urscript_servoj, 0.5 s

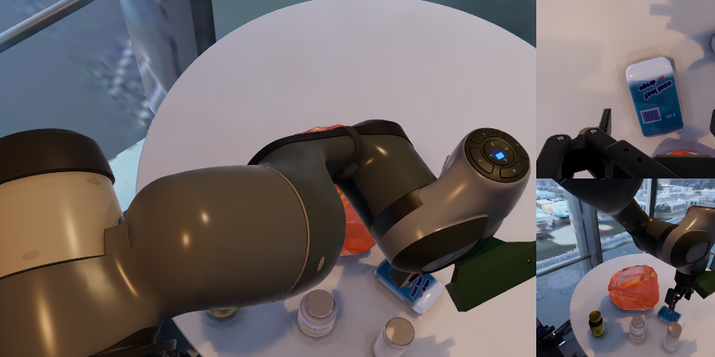R joints -53 31 26 -105 -19 133 -90, 574 -312 105, 2 0 -100, -96 28 -2, 89. Camera 160 -379 995, 34 34 -87, 71 -71 0
servoj([-0.9194, 0.5358, 0.4599, -1.8240, -0.3268, 2.3251, -1.5661])
rq_move(0)

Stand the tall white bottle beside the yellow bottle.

servoj([-1.0013, 0.3118, 0.4355, -2.0392, -0.2113, 2.3306, -1.3276])
